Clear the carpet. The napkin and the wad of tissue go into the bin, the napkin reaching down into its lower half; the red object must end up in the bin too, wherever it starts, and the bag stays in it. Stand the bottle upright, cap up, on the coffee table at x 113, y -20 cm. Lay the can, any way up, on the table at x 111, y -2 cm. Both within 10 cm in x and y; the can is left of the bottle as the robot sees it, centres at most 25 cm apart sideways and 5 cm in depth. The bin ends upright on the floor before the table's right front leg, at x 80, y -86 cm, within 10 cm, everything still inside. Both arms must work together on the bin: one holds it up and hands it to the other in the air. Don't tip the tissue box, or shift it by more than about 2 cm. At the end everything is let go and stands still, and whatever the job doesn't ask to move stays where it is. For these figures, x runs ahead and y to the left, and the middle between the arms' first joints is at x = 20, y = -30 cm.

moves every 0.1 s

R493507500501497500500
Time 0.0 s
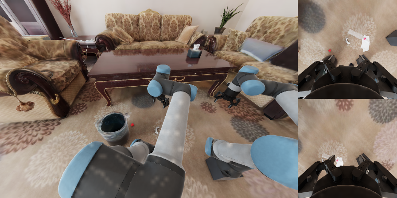C543 R650634375499600501576502436085 L525632371500600503576502435085

R485514499501494500500
R469531498503487501500
R454545497504481501500
R438561496505475502500
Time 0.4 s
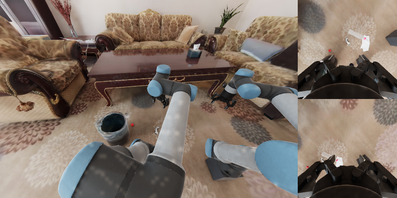C543 R645638375499600503580503441085 L525632371500600503576502435085

R427572495506470502500
R419580494507467501500
R414585493508465501500
R412587492508464500500
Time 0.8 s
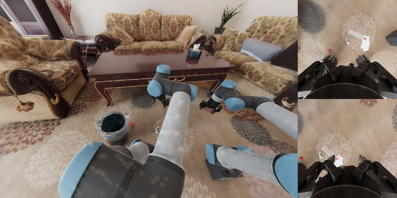C543 R626657375496600509594507466085 L525632371500600503576502435085

R411589491508464500500
R411589490509464499500
R410589489509464498500
R411590489509464498500
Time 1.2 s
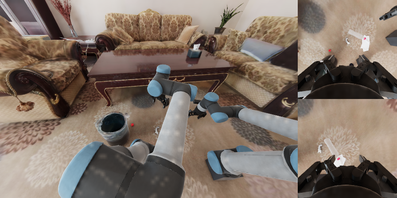C543 R604678374493599515600508496085 L525632371500600503576502435085

R412590490509464497500
R415592491509466497500
R418595492509467496500
R428593495508471496500
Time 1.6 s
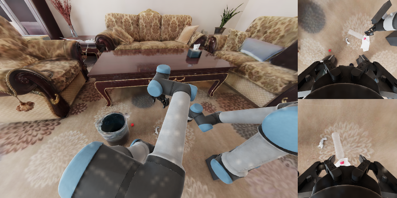C543 R583700373490597520597504525085 L525632371500600503576502435085

R437591497507475496500
R455577499505482497500
R469564502503488498500
R482544501501493499500
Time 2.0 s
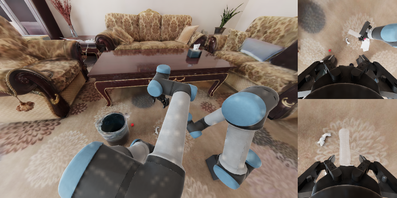C543 R571719373489597523591501541085 L525632371500600503576502435085

R491528501500497499500
R496515500
R499508499
R500504499
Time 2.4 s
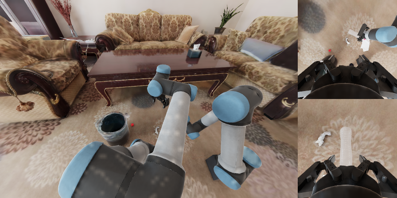C543 R569723374489597523590500543085 L525632371500600503576502435085

R500503499
R500502499
hold
hold
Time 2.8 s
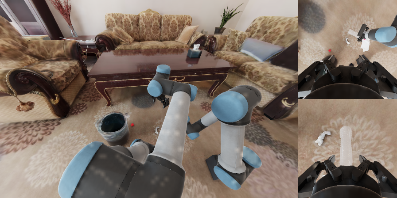C543 R569724373489597523590500543085 L525632371500600503576502435085

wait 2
R497509499500499500500
R494518499
R492531502
R492542506
R493541508
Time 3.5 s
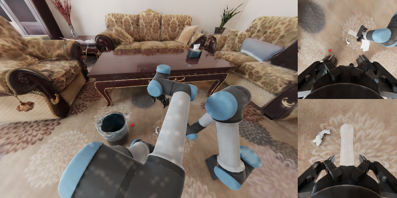C543 R567730374489597523590500544085 L525632371500600503576502435085

R495538508
R496527506
R498517504
R499510502
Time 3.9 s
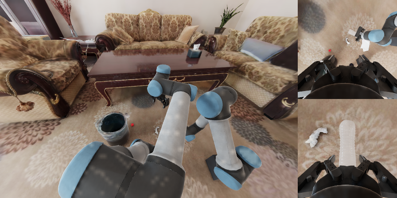C543 R566737375489597523590500544085 L525632371500600503576502435085

R499505501
R500503501500499501460
R500501500500499501460
R500501500500500500460
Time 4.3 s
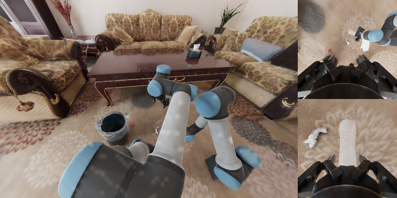C543 R566739375489597523590500544081 L525632371500600503576502435085

hold
R501500500500500500460
R501500500500500500460
R500500500500500500460
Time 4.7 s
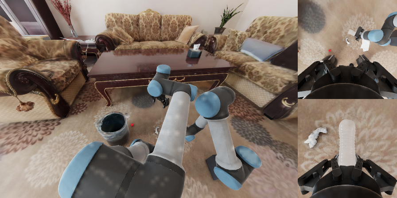C543 R566739376488597523590500544054 L525632371500600503576502435085

R500500499500500500460
R500491500500500500460
R499481501
R497459503
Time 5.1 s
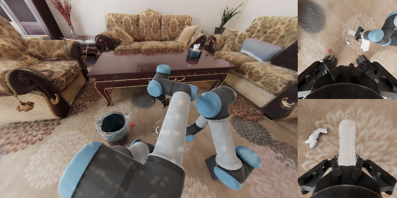C543 R566737376489597523590500544053 L525632371500600503576502435085

R496439506501498500490
R495417514503494499490
R494402521505489499490
R495394532509481497490
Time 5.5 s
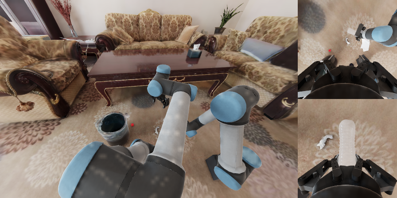C543 R565720378488596524588499548053 L525632371500600503576502435085

R496390542513474496490
R497389551516468494490
R498390557519463492490
R498390561521461490490
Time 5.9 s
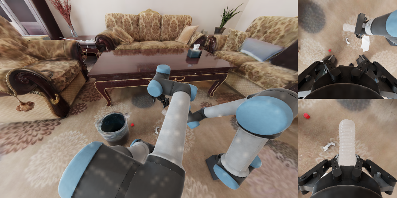C543 R564695390485594532573489567053 L525632371500600503576502435085

R499391563522460489490
R499391565522460488490
R499391566523460486490
R499392567524461485490
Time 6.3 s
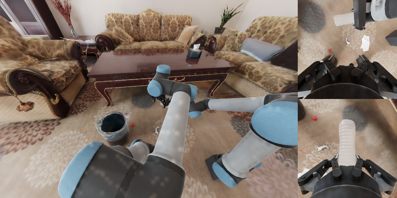C543 R563670405481588543545469584053 L525632371500600503576502435085

R499393568524461484490
R499394569525461482490
R499395571526461481490
R499397573527462479490
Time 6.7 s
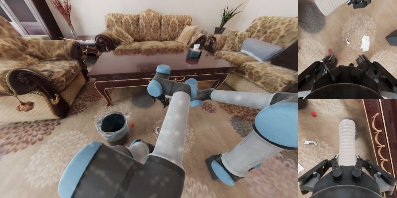C543 R562645422477581553511448584053 L525632371500600503576502435085

R498398574528462478490
R498400577529463475490
R498403579529463474490
R498406582530464472490
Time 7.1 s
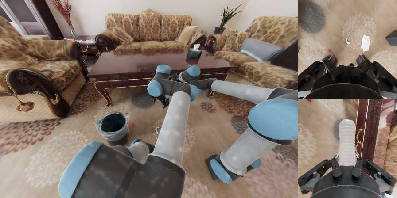C543 R561622440473572564474431567053 L525632371500600503576502435085

R498408584531465470490
R499412587532466468490
R499415590533466466490
R499419593535468464490
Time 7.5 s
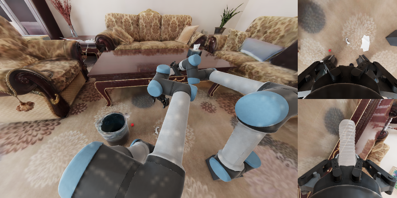C543 R561603459470562572444427540053 L525632371500600503576502435085

R498423596536469463490
R498429600537470461490
R498434603538472459490
R498442606538474458490
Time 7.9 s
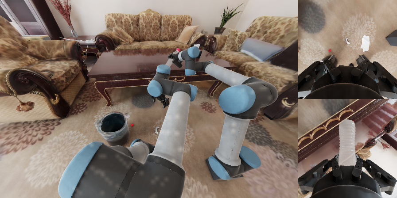C543 R560583485467547582416446496053 L525632371500600503576502435085

R498449608538476457490
R498468599535480460490
R499484588531484464490
R499509567524488472490
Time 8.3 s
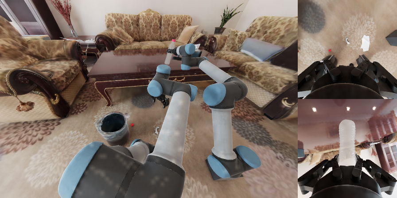C543 R559575510465533588407482469053 L525632371500600503576502435085

R500529549518492479490
R500536530512495487490
R500537517507497493490
R500532509504499496490
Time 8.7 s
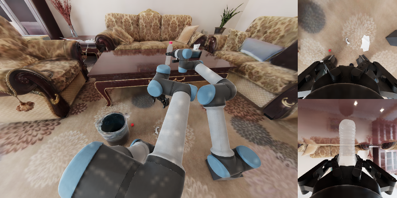C543 R558582519464527589407498463053 L525632371500600503576502435085

R501527504
R501519502
R501513501
R501508501
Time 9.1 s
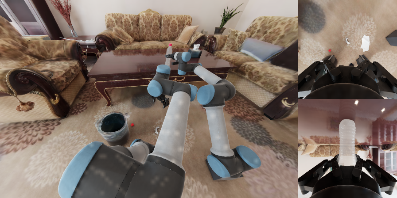C543 R558586519464525590407500463053 L525632371500600503576502435085

R500507501
R500507501
R500507501
R500507501
R500507501
R501507501
R501507501
R500507501
R500507501
R500507501
R500504501498500500532 L500509501500499500500
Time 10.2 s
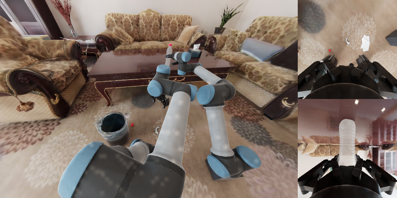C543 R558586519464525590407500463053 L525632371500600503576502435085

R500501501498500500532 L501517502500497500500
R500501501498500500532 L502537505500494500494
R500501501499500500532 L503555507500491500494
R500501501499500500531 L504575509499487500489
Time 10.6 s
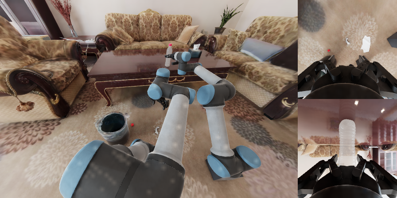C543 R558586519464526590407500463076 L526640372500600502579502439083

R501500501500500500516 L505591511499485500489
R504498493 L505602512499483499488
R507496484 L505608512499482499490
R514490465 L505612512499482499488
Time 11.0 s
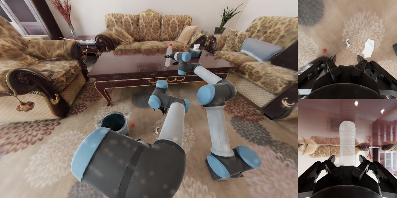C543 R559587518464526590407500463085 L527663375500600501586501450072

R521483447 L505613511499482500490
R532480428498500499500 L505613511499482500489
R541480415497500498500 L504614510499482500490
R554492412491499494500 L504613510499483500490
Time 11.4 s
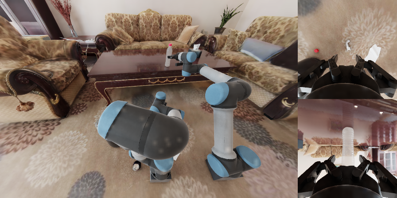C543 R566584504464528589407500463085 L528691378500600501593500463062

R565505413486499491500 L504613509499484500491
R575518416481498488493 L503605507500486500493
R581528420478497486493 L502598505500488500494
R584533422476497485490 L501579503500492500500
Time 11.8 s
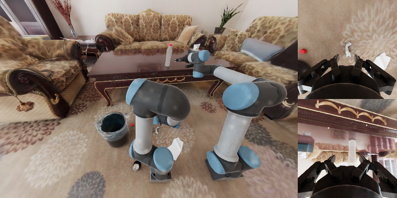C543 R583587485467544584408503462083 L529716381500600500597500475054

R585536423475497485490 L501563501500495500500
R586537423474496485490 L500541500500497500500
R586538423474496485494 L500525500
R586538423474496485492 L500513500
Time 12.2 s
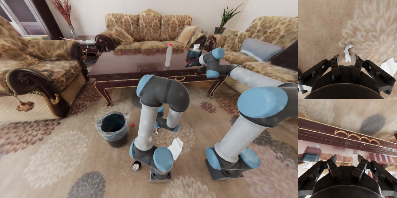C543 R605596468472565571410507458074 L529728381500600500597500478053

R586538423474495486493 L500507500
R585538424473495486492 L500503500
R585538424473495486493
R585538424473495486491
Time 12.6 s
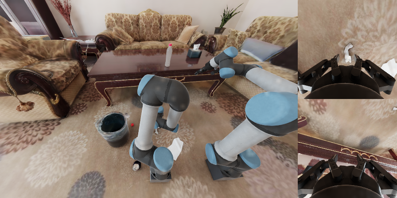C543 R626606450479582554412508453067 L529729381500600500598500478053

R586538424473495486493
R586538423473494487492
R586538423473494487493
R586538424472494488492
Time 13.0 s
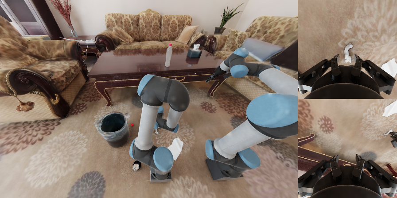C543 R647616433487594533415507447060 L529729381500600500598500478053

R585537424472494488494
R579534430474494489493
R573531435476494490494
R559525446481495492495
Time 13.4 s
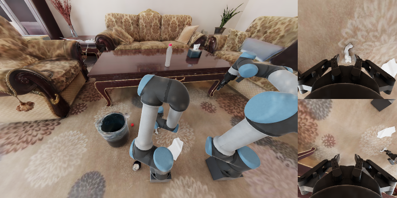C543 R667625417496599511418503442054 L529729381500600500598500478053

R548520456484496494500
R532513470490498496500
R519507480493499497500
R510503489497499498500
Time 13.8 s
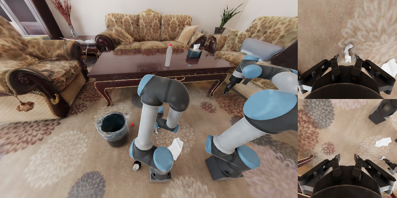C543 R676628409499600501420500440051 L529729381500600500598500478053

R505501493
R502500496
R501500497
R500499498
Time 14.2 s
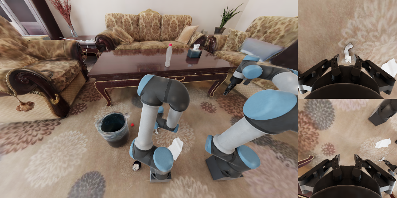C543 R677629408500600500420500440051 L529729381500600500598500478053

hold
hold
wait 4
L499507499500502500500
L497514498500503500500
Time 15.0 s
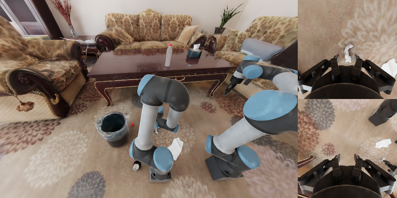C543 R677628407501600500420501440051 L529729381500600500598500478053

L497524497500503500500
L497533497
L498532498
L498530498
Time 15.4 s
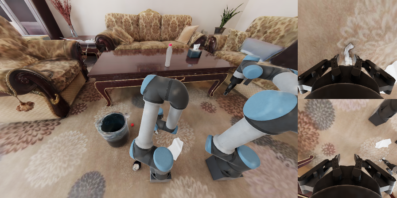C543 R677628407501600500420501440051 L529736380500600500597500476053

L499522499
L499515499
L499509500
L499505500
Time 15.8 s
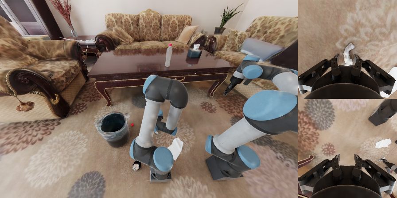C543 R677629407500600500420501440051 L529740380500600500597500475053

L500503501500500500460
L500502501500500500460
L500502501500500500460
hold
